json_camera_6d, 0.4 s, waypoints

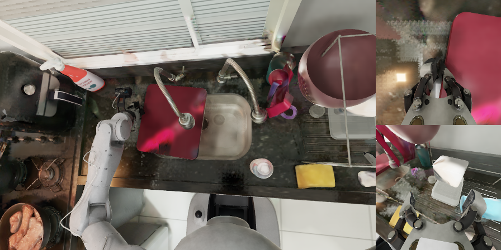R 582 54 589, -28 -84 47, 92 -38 -12, 121. L -224 -84 951, 18 -42 89, 98 -3 -21, 0. Camera 879, -22 -15 -96
{"right": {"position": [0.582, 0.054, 0.589], "rotation": [-0.278, -0.399, -0.874, 0.919, -0.375, -0.121], "gripper": 0.121}, "left": {"position": [-0.224, -0.084, 0.951], "rotation": [-0.120, -0.907, -0.403, 0.976, -0.034, -0.214], "gripper": 0.000}}

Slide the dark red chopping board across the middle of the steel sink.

{"right": {"position": [0.582, 0.054, 0.589], "rotation": [-0.278, -0.399, -0.874, 0.919, -0.375, -0.121], "gripper": 0.121}, "left": {"position": [-0.206, -0.074, 0.948], "rotation": [-0.116, -0.911, -0.396, 0.976, -0.031, -0.214], "gripper": 0.000}}
